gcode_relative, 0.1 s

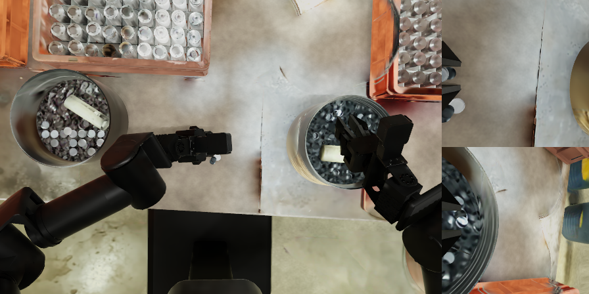R 343 -299 157, 66 13 -74, 18 -98 -1, 23. L 294 7 18, 5 -50 -86, -100 -9 0, 22. Camera 301 15 867, -2 -4 -100, 1 -100 4

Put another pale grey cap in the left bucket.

T1 G91 G1 X-0.2 Y1.6 Z2.8 A0.1 B-0.7 C0.8 S21.8
T2 G91 G1 X0.0 Y0.0 Z0.0 A0.0 B0.0 C0.0 S12.1
